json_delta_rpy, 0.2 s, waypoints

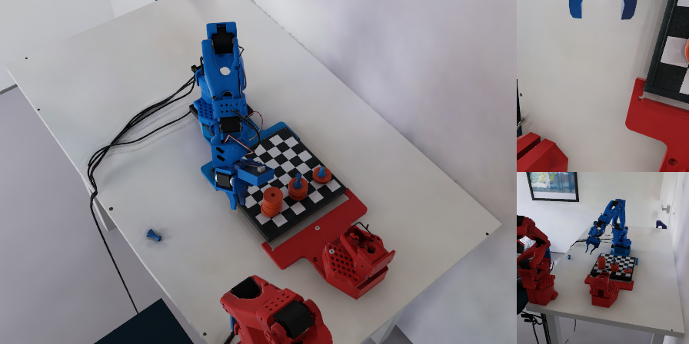R 205 -126 102, 51 -29 -81, -9 92 -38, 16. Camera 630 -405 931, -45 35 -82, 60 80 1

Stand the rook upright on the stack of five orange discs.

{"arm": {"position": {"x": -9.1, "y": -30.7, "z": -6.4}, "rotation": {"roll": -0.6, "pitch": 7.4, "yaw": 1.1}, "grip": 0.19}}
